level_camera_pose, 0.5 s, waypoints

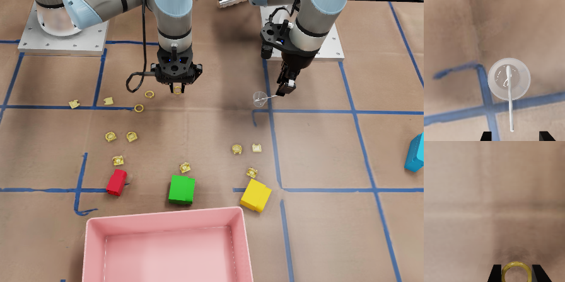R -51 769 600, 0 100 0, -100 0 -3, 24. L 226 720 577, -8 100 1, 16 0 99, 36. Camera 804, 5 87 49, 100 -6 0
R487692400500600500400500497024 L556680394492600501516500599036

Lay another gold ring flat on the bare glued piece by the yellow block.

R524690372500600500400500497015
